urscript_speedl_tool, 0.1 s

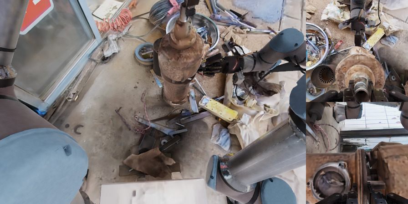R 188 510 392, -100 9 -5, -9 -100 1, 19. L 93 244 384, 17 99 2, 4 1 -100, 26. Camera 754, -1 91 41, 100 1 0

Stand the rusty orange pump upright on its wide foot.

speedl(in_tool([-0.005, -0.007, -0.007, -0.06, 0.06, 0.00]), a=5) # right
rq_move(254) # right
speedl(in_tool([0.014, 0.001, 0.004, 0.00, 0.00, 0.00]), a=5) # left
rq_move(255) # left
